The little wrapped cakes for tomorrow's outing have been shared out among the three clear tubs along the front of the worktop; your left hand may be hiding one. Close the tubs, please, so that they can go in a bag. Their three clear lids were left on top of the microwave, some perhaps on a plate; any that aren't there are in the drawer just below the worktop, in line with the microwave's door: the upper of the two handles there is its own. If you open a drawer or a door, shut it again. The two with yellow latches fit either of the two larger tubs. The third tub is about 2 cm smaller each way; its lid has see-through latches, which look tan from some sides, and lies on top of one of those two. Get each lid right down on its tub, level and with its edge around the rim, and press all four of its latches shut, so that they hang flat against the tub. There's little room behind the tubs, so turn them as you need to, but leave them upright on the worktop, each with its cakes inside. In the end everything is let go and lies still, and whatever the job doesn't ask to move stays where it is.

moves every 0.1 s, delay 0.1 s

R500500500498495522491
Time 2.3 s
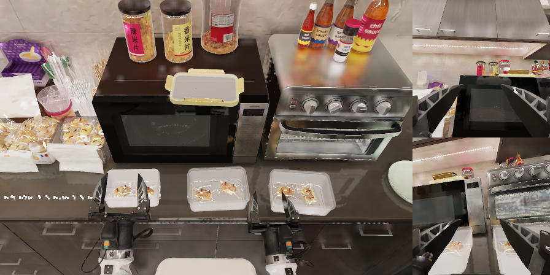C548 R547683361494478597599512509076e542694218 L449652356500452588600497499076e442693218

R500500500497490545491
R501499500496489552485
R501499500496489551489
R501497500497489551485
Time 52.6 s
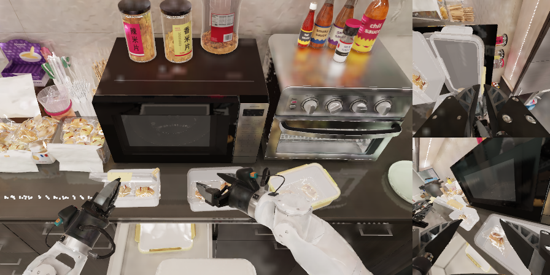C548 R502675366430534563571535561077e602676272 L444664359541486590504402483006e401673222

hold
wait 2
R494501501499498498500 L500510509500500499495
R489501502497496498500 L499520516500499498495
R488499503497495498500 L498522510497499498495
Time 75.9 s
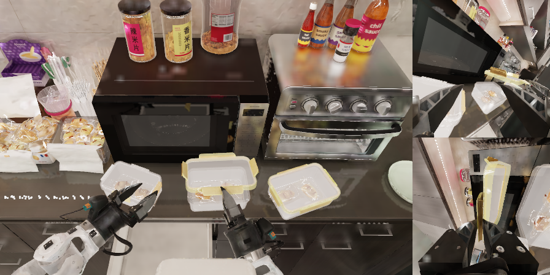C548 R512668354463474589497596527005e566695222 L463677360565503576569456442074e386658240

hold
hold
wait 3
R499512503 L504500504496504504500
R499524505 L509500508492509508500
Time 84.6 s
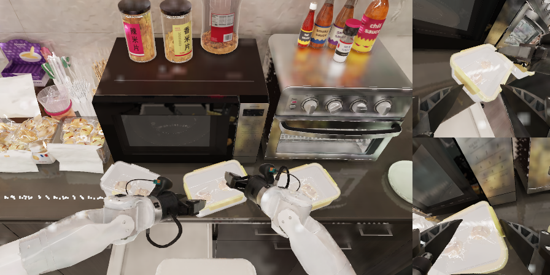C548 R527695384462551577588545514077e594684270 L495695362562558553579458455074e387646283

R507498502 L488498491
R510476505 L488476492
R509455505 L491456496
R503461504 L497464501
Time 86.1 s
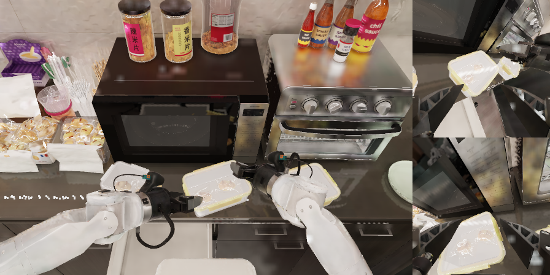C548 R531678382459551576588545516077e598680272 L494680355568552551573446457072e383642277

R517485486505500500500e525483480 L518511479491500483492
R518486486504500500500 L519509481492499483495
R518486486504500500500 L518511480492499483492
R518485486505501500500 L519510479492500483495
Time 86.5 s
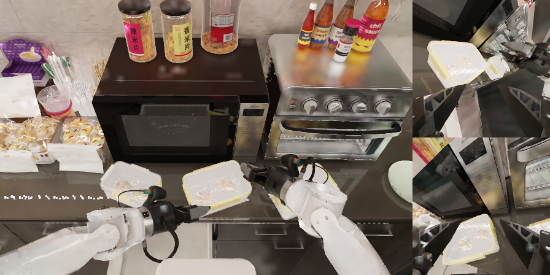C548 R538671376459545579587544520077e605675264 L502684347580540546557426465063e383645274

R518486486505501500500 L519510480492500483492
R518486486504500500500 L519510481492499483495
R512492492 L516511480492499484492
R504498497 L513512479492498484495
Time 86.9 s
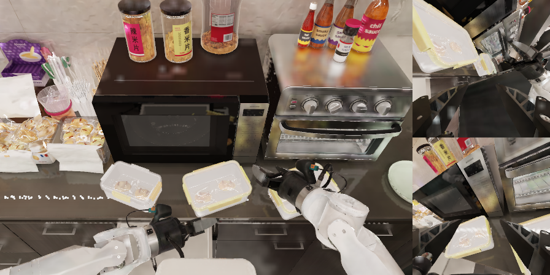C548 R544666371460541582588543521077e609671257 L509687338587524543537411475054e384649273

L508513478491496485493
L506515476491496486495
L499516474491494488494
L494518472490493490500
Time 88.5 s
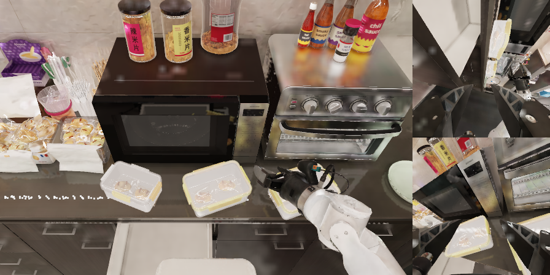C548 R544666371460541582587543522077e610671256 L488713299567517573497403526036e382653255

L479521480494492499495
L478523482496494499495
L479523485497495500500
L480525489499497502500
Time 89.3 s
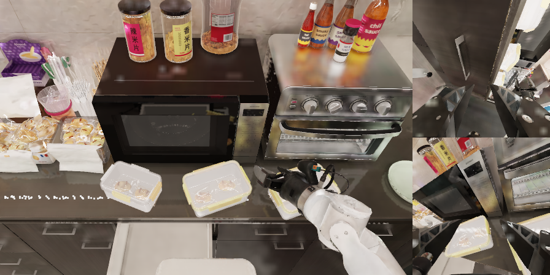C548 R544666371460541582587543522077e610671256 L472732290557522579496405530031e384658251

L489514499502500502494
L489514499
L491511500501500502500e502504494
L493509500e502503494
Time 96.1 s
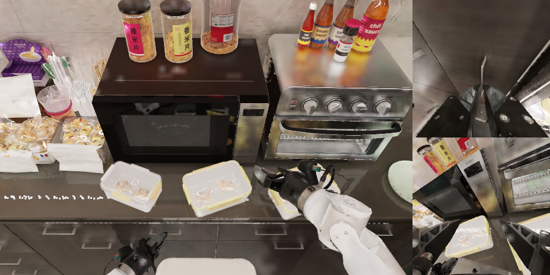C548 R544666371460541582587543522077e610671256 L469742356556521580500403526009e391670264

L492497490500500500523
L485495479500500500508
L485494475500500501516
L490492476500500501513
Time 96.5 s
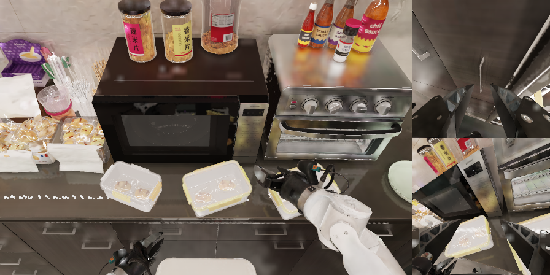C548 R544666371460541582587543522077e610671256 L465740350555521580500403526036e389667262

L496495486500500500507
L498495487499501500517
L498493486500500500517
L496494486500500500509
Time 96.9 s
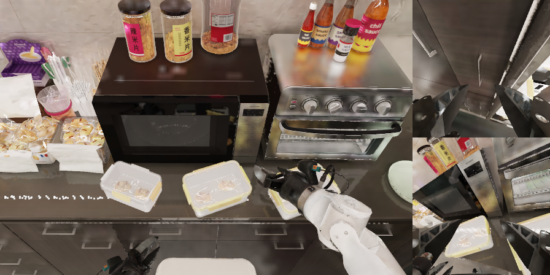C548 R544666371460541582587543522077e610671256 L463737344555521580501403525059e386663260

L499497491
L498497493500500500517
L499497492500500500517
L499498492499500500509
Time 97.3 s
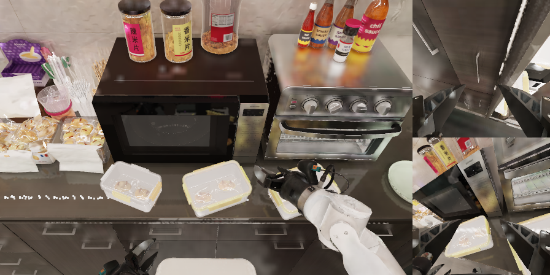C548 R544666371460541582587543522077e610671256 L462735341556521580500403526075e385660258

L499497493
L498497492
L498497492
L499499494
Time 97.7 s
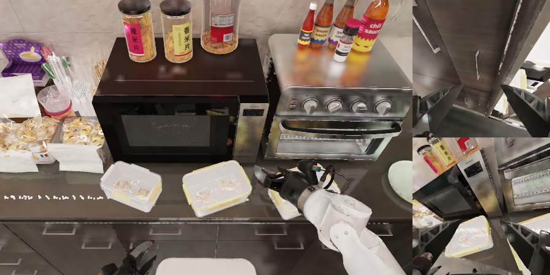C548 R544666371460541582587543522077e610671256 L462734338556522580500403526075e384658258

L500500497
hold
hold
hold
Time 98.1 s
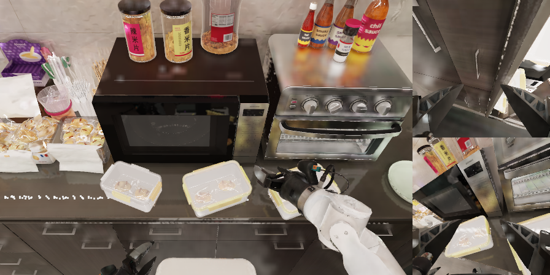C548 R544666371460541582587543522077e610671256 L462734338556522580500403526075e384657258

hold
hold
hold
hold
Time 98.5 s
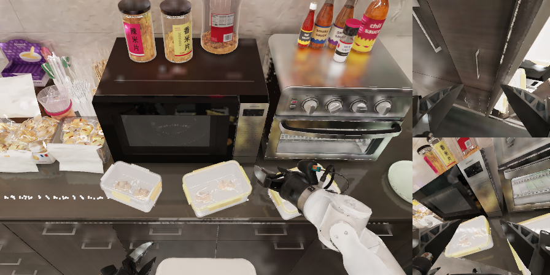C548 R544666371460541582587543522077e610671256 L462734338556522580500403526075e384657258

hold
hold
hold
hold
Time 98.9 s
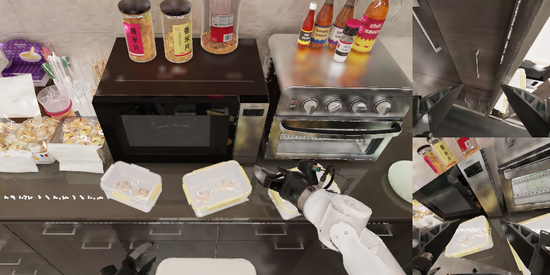C548 R544666371460541582587543522077e610671256 L462734338556522580500403526075e384657258

hold
hold
hold
hold
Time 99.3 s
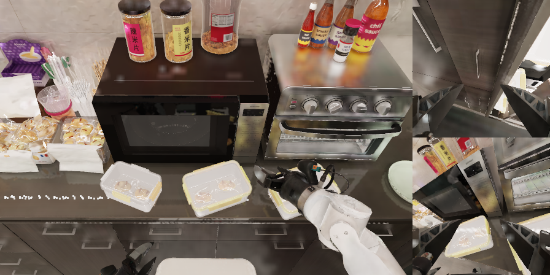C548 R544666371460541582587543522077e610671256 L462734338556522580500403526075e384657258

done
